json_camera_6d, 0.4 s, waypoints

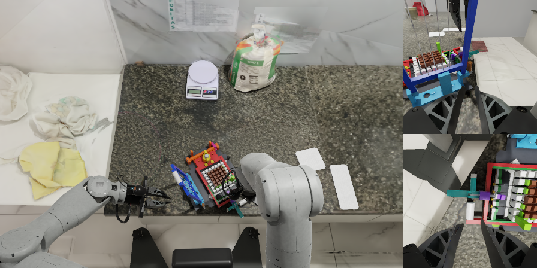R 159 233 1144, -1 47 88, -55 -74 39, 28. L -123 245 1141, 92 21 34, -2 88 -47, 18. Camera 1236, 2 -47 -88
{"right": {"position": [0.159, 0.233, 1.144], "rotation": [-0.838, 0.478, -0.262, -0.545, -0.740, 0.394], "gripper": 0.028}, "left": {"position": [-0.123, 0.245, 1.141], "rotation": [0.401, -0.428, -0.810, -0.019, 0.880, -0.475], "gripper": 0.018}}

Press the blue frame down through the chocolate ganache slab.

{"right": {"position": [0.130, 0.158, 1.013], "rotation": [-0.720, 0.624, -0.304, -0.694, -0.652, 0.306], "gripper": 0.029}, "left": {"position": [-0.123, 0.245, 1.141], "rotation": [0.401, -0.428, -0.810, -0.017, 0.881, -0.473], "gripper": 0.019}}
